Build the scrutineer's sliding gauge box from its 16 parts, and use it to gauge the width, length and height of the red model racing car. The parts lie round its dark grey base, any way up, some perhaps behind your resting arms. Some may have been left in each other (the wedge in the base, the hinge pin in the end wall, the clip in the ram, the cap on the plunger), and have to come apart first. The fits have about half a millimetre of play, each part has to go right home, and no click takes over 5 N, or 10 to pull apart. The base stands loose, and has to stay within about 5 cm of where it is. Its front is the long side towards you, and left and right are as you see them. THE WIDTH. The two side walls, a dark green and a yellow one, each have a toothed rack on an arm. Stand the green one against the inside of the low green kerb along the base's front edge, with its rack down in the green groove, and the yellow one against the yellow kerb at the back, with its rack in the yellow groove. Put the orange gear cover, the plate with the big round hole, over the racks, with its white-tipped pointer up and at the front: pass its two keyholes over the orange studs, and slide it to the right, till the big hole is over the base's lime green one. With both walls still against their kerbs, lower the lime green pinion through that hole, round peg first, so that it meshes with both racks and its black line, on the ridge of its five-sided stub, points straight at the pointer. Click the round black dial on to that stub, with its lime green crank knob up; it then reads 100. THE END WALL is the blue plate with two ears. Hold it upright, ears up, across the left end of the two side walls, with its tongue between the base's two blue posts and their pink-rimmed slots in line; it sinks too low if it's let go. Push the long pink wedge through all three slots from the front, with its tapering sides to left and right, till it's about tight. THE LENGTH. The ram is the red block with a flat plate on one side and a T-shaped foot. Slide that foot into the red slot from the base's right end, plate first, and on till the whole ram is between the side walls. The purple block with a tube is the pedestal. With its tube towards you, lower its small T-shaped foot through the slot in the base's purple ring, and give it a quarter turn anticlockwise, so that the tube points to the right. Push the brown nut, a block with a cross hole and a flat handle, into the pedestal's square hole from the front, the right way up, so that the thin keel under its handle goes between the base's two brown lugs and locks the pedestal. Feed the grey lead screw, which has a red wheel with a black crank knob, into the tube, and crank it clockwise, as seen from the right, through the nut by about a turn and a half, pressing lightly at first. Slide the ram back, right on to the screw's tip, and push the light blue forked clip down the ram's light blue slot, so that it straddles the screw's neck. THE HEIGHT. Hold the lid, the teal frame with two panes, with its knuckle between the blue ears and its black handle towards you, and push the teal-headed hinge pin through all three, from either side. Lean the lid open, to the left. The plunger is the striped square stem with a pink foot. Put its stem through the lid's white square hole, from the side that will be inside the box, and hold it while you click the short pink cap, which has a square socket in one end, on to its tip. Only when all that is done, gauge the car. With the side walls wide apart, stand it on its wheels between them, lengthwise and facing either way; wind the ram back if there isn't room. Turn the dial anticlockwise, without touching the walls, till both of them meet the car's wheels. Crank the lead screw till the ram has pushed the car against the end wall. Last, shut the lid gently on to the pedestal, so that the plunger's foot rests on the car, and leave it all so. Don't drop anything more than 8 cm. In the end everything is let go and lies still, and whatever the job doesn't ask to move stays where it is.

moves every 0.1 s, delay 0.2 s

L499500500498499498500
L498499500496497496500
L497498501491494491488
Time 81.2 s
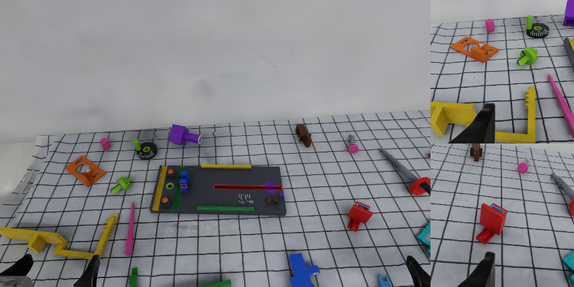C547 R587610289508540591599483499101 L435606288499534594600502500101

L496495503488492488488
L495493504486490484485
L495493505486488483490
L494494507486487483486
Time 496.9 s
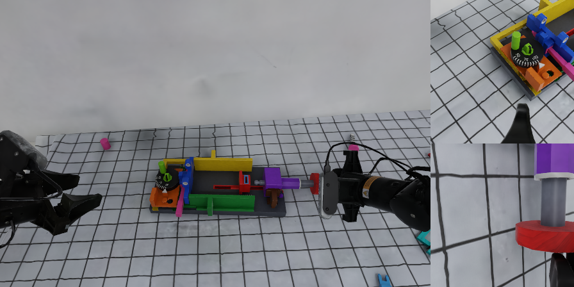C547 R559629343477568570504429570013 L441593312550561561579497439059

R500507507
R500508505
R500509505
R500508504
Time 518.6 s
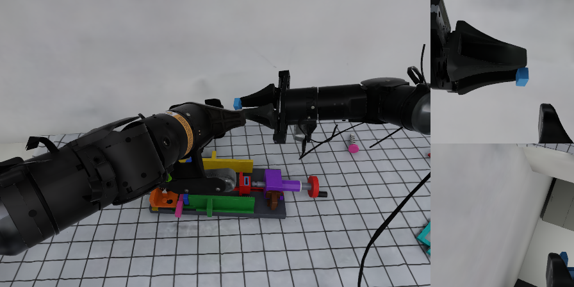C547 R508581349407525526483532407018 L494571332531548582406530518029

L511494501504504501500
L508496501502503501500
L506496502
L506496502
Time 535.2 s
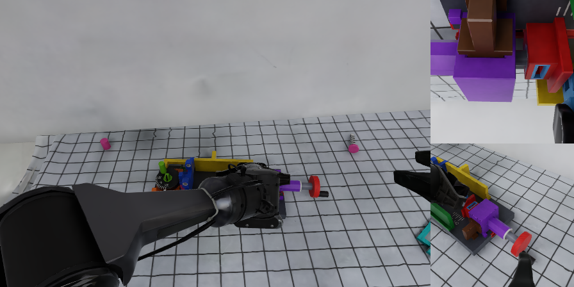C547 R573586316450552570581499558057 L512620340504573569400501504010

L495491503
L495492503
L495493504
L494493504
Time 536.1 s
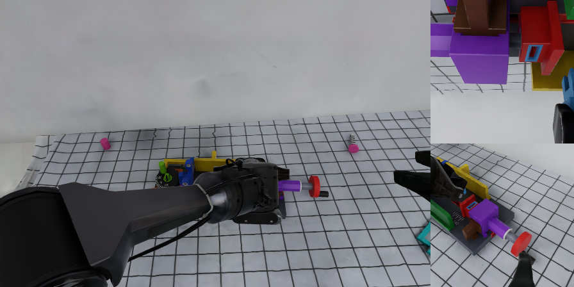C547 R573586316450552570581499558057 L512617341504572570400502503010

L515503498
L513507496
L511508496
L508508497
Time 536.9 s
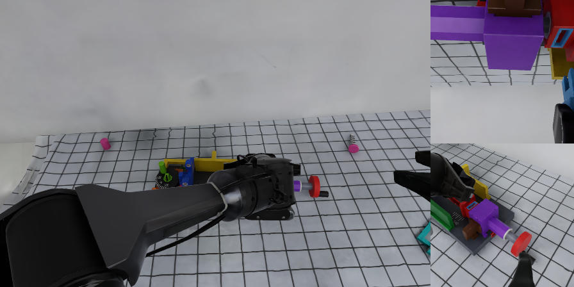C547 R573586316450552570581499558057 L516615341504571570400503503010

L503512497
L502510499
L502510499
L501511500
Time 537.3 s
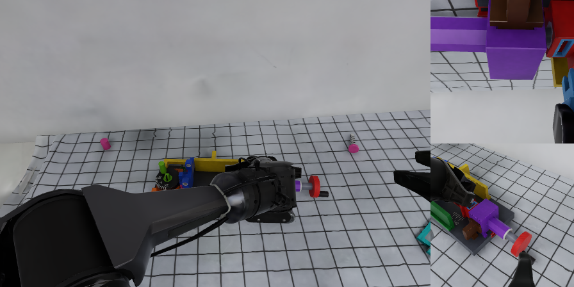C547 R573586316450552570581499558057 L517618340503572569400502503010

L501510499
L501508499
L501507499
L502505499
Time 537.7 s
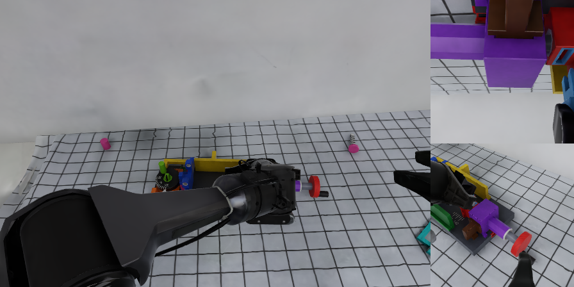C547 R573586316450552570581499558057 L516619341502572570400501502010

L502505499
L502505499
L501504499
L501503499
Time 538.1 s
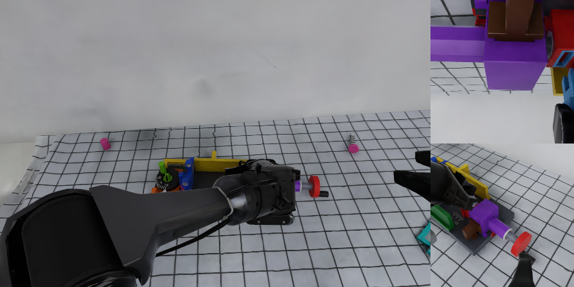C547 R573586316450552570581499558057 L517620341503572570400501502010

hold
hold
hold
hold
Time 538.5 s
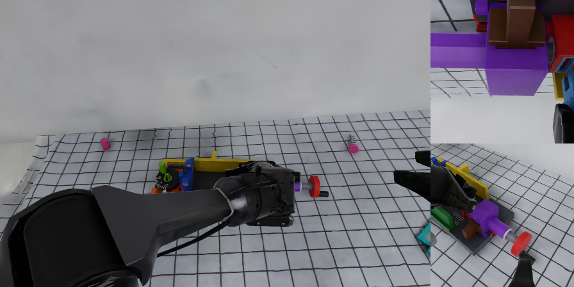C547 R573586316450552570581499558057 L517621340503572570400501503010

L500501499500499500492
L499501499
L499502500499499500492
L499502500
L499502500
L499503500
L499504501
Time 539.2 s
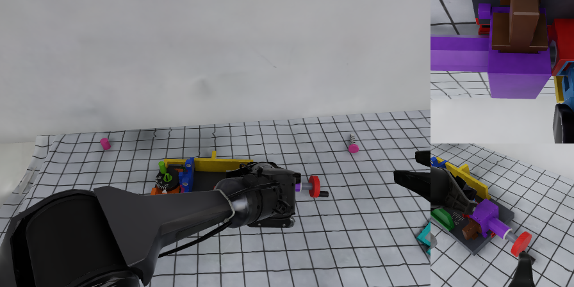C547 R573586316450552570581499558057 L517621340503572569400501503010

L499506500
L499505501
L499504501
L499502501
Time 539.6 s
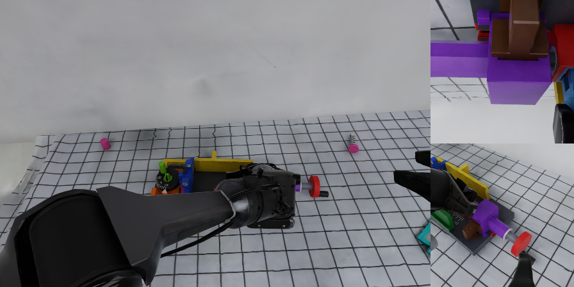C547 R573586316450552570581499558057 L517623340503572569400501502010

L499501501
hold
hold
hold
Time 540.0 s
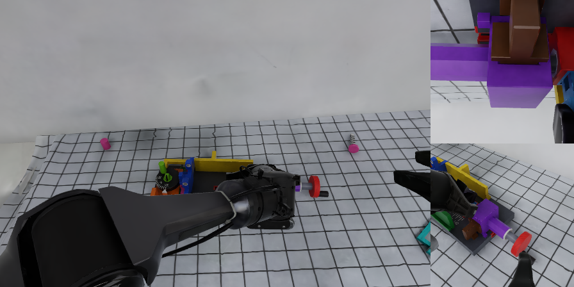C547 R573586316450552570581499558057 L517623340503572569400501502010

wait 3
L499502501
L499502501
L499504501
L498504501
L499504501
L499503501
hold
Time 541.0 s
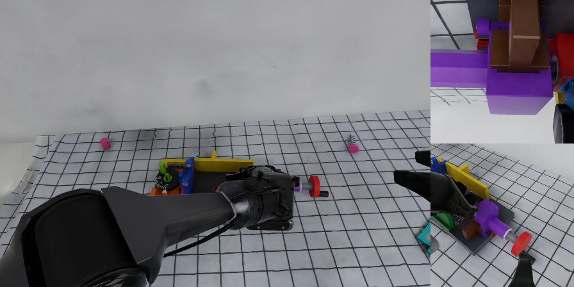C547 R573586316450552570581499558057 L517625340503572569400501503010

hold
hold
hold
hold
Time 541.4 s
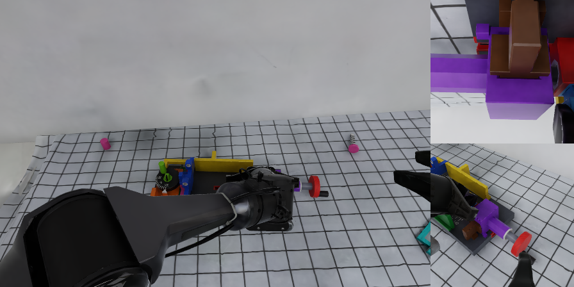C547 R573586316450552570581499558057 L517625340503572569400501503010

hold
hold
hold
L500499500500499500514
L500499500500499500507
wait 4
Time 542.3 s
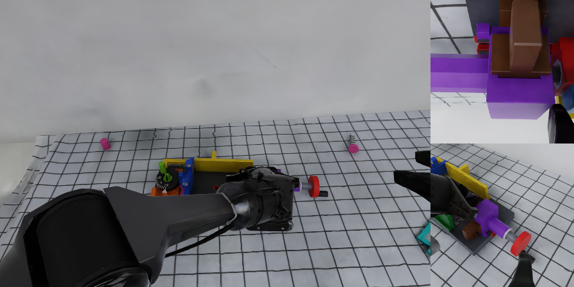C547 R573586316450552570581499558057 L517625340503572569400501503016

hold
L499492502
L499484503
L499486502
L499489501
L499491501
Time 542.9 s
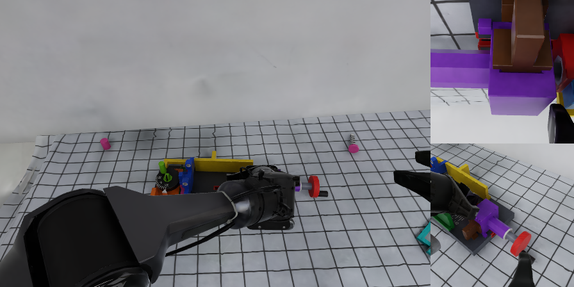C547 R573586316450552570581499558057 L517624340502573569400501502016

L499491501
L500491501501500499484
L500493501501500499484
L500495501
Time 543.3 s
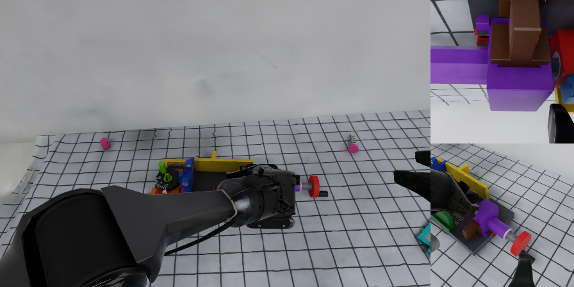C547 R573586316450552570581499558057 L517622340502573569400501502002

hold
hold
hold
L501502500
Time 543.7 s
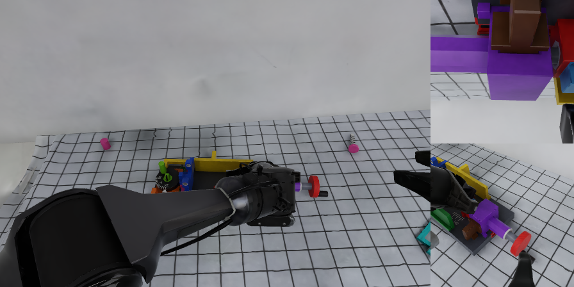C547 R573586316450552570581499558057 L517622341503572569400502502000

L501503500
L501506500
L501509500
L501508500
L501511500
L501514499
L501514499
L500515498
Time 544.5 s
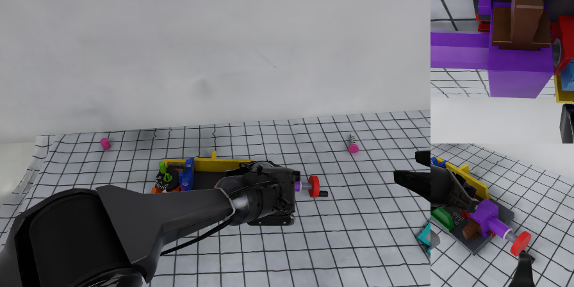C547 R573586316450552570581499558057 L517622341502572570400503501000

L501515498
L501514498
L501513498
L501512498
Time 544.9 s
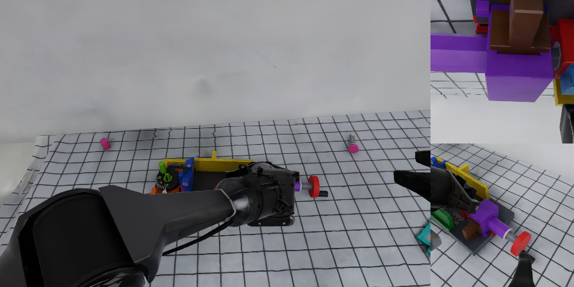C547 R573586316450552570581499558057 L517622341502572570400503500000

L501512498
L501512498
L501510498
L500506499
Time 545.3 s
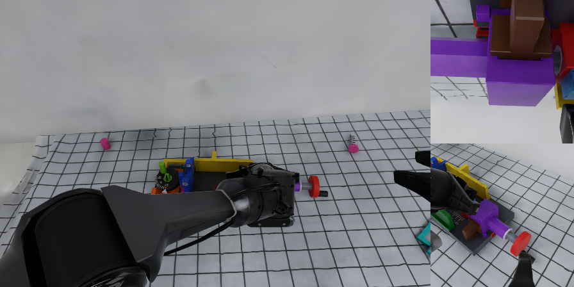C547 R573586316450552570581499558057 L517624341502572570400502501000

L500505498
L499505499
L499505499
L499504499
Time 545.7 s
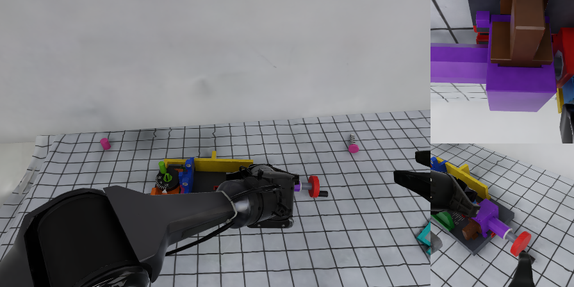C547 R574587316451552569581499559057 L517624341503572570400502502000

L500504498
L500504498
L499504499
L499503499
L500503499
L500503499
L500503499
L499502499
L499502499
L499502500
L500502500
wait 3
R506505501497500498500 L499496499
R512510502495500497500 L498490498498500501500
R522519503491501493496 L496482498498499500514
R530525503489501490500 L495473499498498499505
R532525502489501489500 L494469500499497499500
R536526501488502489494 L483467504499493497500
R538525499488501489494 L472465508499489495507
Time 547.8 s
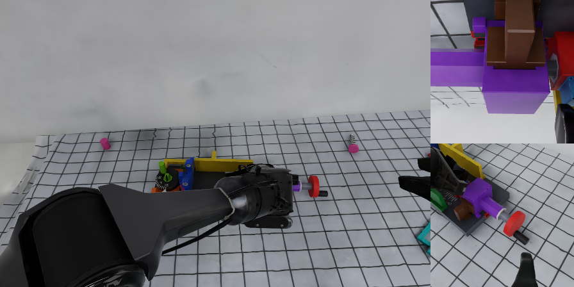C547 R582595317455564562581500559053 L516624339502576565400501502001

R539526498487501489500 L466463511499486492508
R540527496487501488494 L463464510499485491510
R541527495487501488494 L463465508499485491507
R542526494488501488500 L463466507499485491500
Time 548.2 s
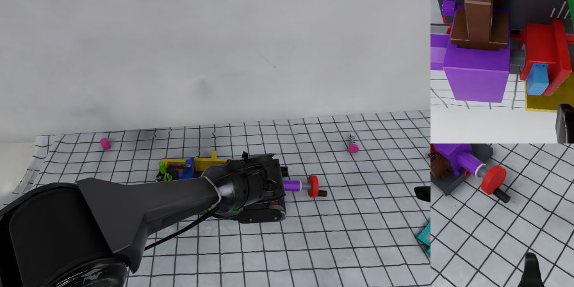C547 R592604316462577552581500559045 L506621341497579561401506488011

R532517496492501491500 L474468505500489493500
R532517494492501492500 L475468504500490493507
R535518493490501491500 L472468503500489492507
R541522491488500490500 L468467502500487491500
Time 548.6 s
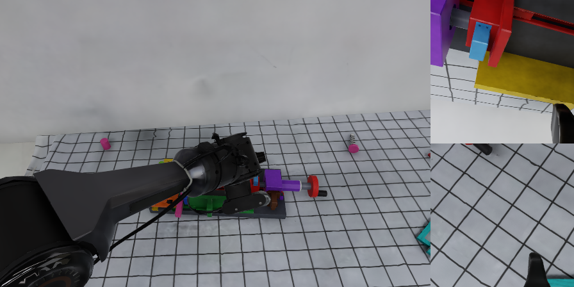C547 R601610315468584544580499559043 L498618342494582557403510476015

R532516493491500492500 L475469502501490493500
R533516491492500492500 L475469501501489493507
R535517490491500491500 L472469500500488492507
R540520488489500490500 L469468498500487491500
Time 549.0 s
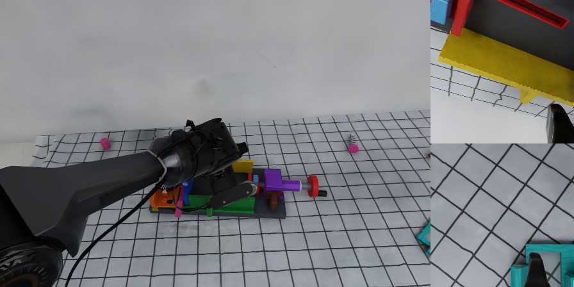C547 R611618312474591532580501560043 L489615342493585552408515463023

R537517488490499491500 L463467496499484489507
R533514489492499492500 L459466493499482487507
R523507493495500494500 L470469494500487490500
R515503496498500496500 L471469492500486489507
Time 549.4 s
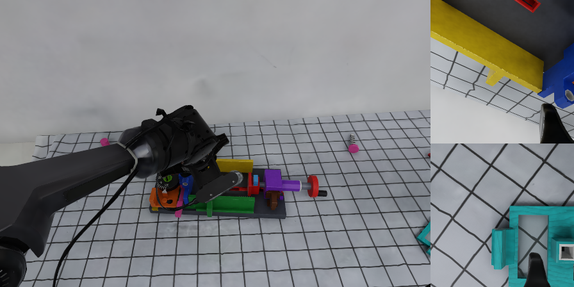C547 R621624308480596522579502562043 L478612340493588547419522446031

R509499499499501497500 L469470490499485487507
R508498500 L466468486498482485510
R507498500 L463467484499481484507
R506498500 L467468481499481484511
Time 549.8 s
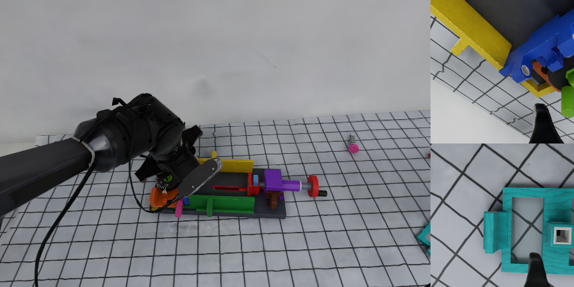C547 R622624307482596521579502562043 L468608336497591541433528431042

R505499500 L469469480499481483508
R504499500 L473468480500481483510
R502499500 L475468479501482482507
L478468478502482482507
